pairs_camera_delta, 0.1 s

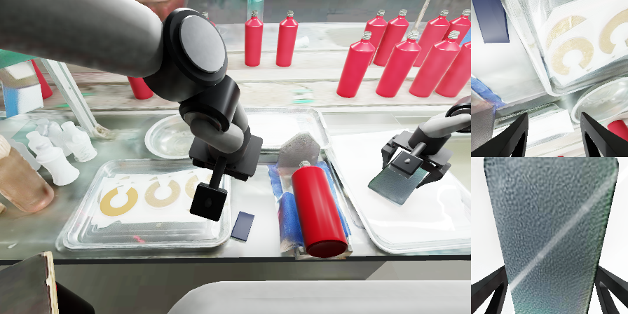R 408 42 569, -1 73 69, -64 -53 56, 77. L -24 18 435, -12 37 92, -95 -30 -1, 45. Base. Camera 467, -1 -71 -70

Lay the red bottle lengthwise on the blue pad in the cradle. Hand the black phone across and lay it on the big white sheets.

R: position x=+0 y=+4 z=+6 rotation rx=+0.1 ry=-0.3 rz=-0.1 grip=-41 | L: position x=-1 y=+4 z=+2 rotation rx=-4.6 ry=+0.0 rz=-2.9 grip=+1 | base forward=+0 left=+0 turn_left=+0.0
